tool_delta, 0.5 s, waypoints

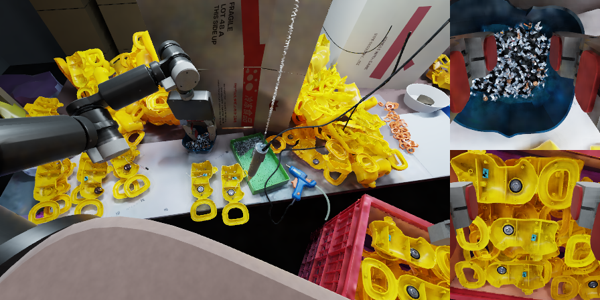R 518 462 79, 0 100 0, 93 0 -37, 106. L -98 659 560, 10 98 17, 99 -7 -15, 65. Base. Head 22 54. Camera 691, -1 81 59, 100 1 0

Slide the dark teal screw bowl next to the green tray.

R500500500500500500500 L507528503500500500499 B500500499 E499499
